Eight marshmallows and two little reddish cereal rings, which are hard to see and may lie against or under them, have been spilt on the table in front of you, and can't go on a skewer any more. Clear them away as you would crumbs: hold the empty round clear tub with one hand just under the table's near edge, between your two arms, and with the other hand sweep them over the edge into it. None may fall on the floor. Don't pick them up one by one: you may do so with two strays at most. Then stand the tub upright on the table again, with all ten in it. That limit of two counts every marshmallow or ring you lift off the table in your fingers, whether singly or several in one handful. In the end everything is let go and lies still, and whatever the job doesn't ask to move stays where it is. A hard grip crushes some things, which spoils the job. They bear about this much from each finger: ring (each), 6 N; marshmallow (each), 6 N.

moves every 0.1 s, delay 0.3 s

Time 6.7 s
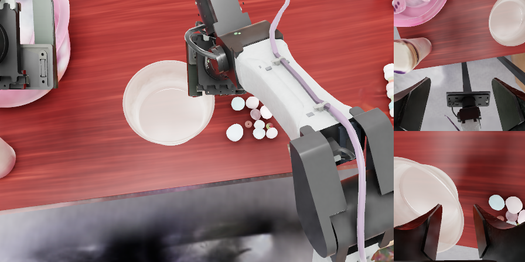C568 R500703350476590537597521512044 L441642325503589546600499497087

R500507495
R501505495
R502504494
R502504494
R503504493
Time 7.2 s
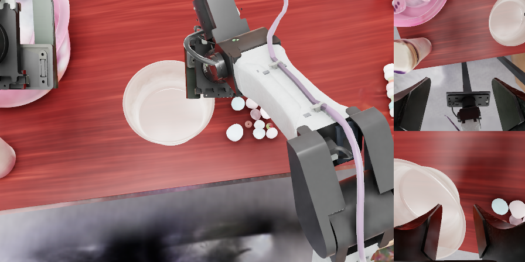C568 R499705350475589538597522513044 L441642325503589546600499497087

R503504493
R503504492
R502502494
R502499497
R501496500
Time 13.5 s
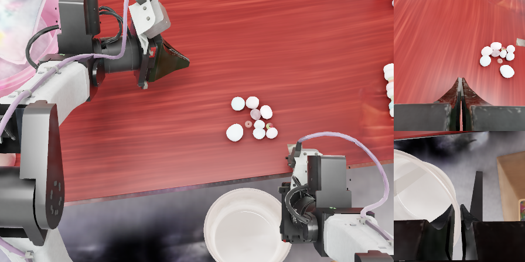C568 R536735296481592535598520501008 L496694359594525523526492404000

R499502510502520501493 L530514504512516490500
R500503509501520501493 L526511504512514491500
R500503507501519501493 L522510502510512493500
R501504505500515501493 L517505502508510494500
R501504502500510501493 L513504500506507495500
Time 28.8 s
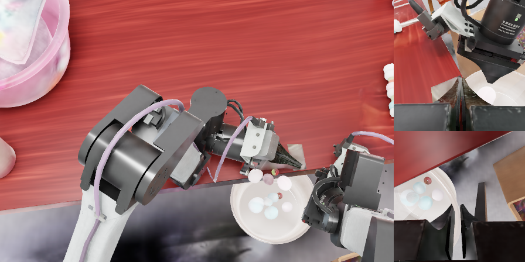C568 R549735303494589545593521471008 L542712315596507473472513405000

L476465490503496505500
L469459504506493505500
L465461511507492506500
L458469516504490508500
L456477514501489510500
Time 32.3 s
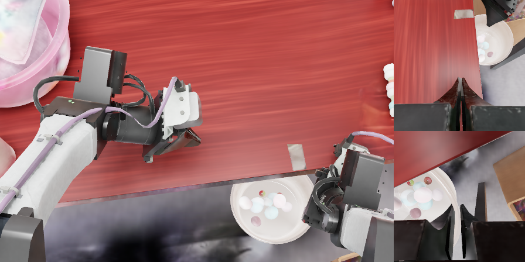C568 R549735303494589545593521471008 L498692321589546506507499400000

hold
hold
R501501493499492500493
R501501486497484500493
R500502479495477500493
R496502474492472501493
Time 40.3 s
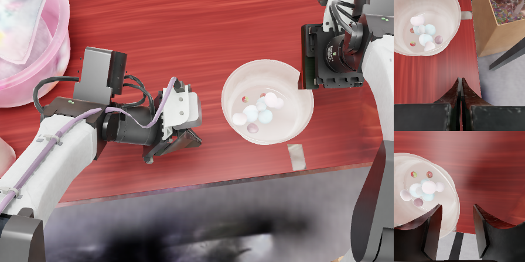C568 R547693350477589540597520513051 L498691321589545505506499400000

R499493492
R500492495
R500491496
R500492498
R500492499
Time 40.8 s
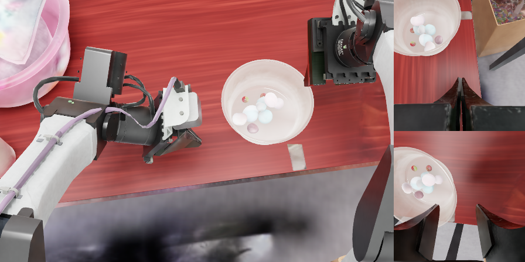C568 R548691348477590538597520513051 L498691321589545505506499400000

R500495500
hold
hold
hold
hold
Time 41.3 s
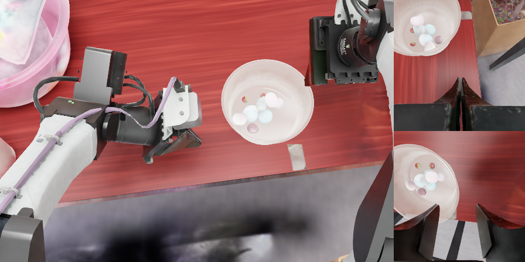C568 R548688347475589538597521513051 L498691321589545505506499400000

hold
hold
hold
hold
hold
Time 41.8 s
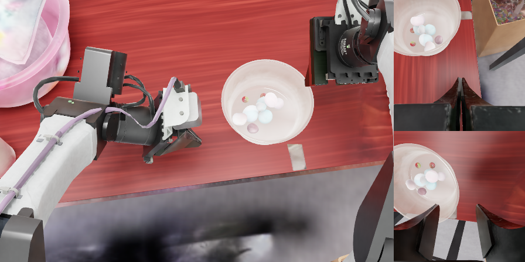C568 R548688347475589538597522513051 L498691321589545505506499400000

hold
hold
hold
hold
hold
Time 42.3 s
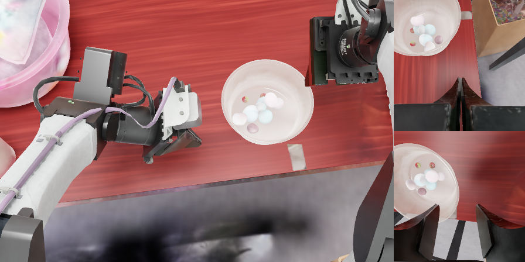C568 R548688347475589538597522513051 L498691321589545505506499400000

hold
hold
hold
hold
hold
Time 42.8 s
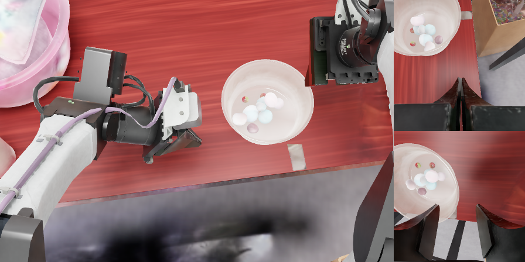C568 R548688347475589538597522513051 L498691321589545505506499400000

done
